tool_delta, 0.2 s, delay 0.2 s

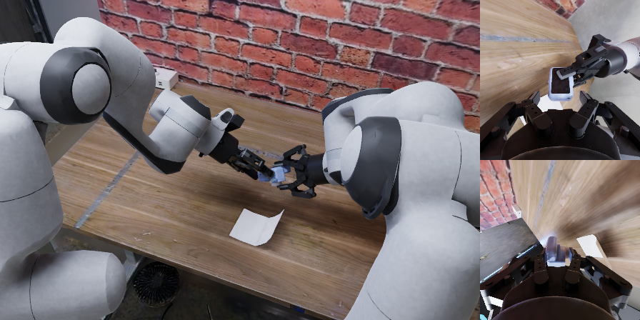R 107 831 784, -72 58 38, 21 70 -68, 46. L 59 826 779, 79 59 -19, 37 -70 -61, 85. Camera 981, 0 70 71, 100 0 0

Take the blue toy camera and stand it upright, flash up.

R513514479498501504460 L500499474500501500501
